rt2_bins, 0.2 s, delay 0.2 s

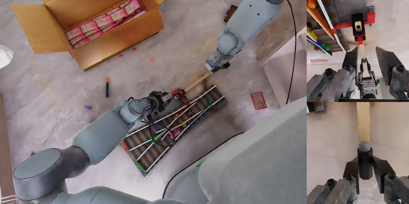R 350 -319 50, 0 -16 -99, 100 5 0, 20. L 341 -11 121, 5 -70 -72, 100 -3 9, 25. Camera 151 199 1089, 21 -14 -97, -55 -84 0

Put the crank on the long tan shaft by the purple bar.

0 128 135 128 128 128 128 255 132 151 131 141 124 124 191
